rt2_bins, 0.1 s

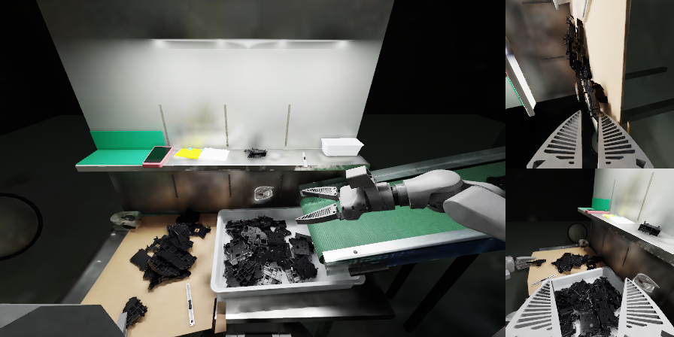R 261 -139 334, 33 84 -43, 94 -33 8, 119. L 68 413 41, 90 41 -17, -23 9 -97, 27. Base. Camera -233 23 759, 86 -1 -51, 0 -100 0

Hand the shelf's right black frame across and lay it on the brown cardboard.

0 128 128 128 128 128 128 1 128 128 128 128 128 128 193 128 128 128
